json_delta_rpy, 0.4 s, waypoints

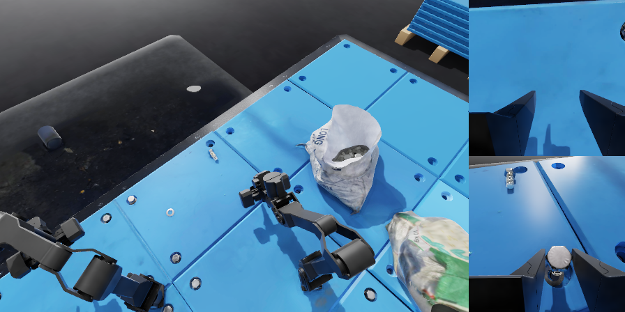R 340 -126 51, 76 27 -59, 33 -94 1, 23. L 137 508 126, 5 10 -99, 59 -81 -6, 44. Camera -101 -13 944, 54 -4 -84, -10 -99 -2

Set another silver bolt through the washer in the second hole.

{"right": {"position": {"x": -2.0, "y": 0.5, "z": -5.2}, "rotation": {"roll": -0.3, "pitch": 0.0, "yaw": 0.1}, "grip": 0.00}, "left": {"position": {"x": -0.4, "y": 0.2, "z": -0.4}, "rotation": {"roll": 0.3, "pitch": 0.2, "yaw": -0.4}}}
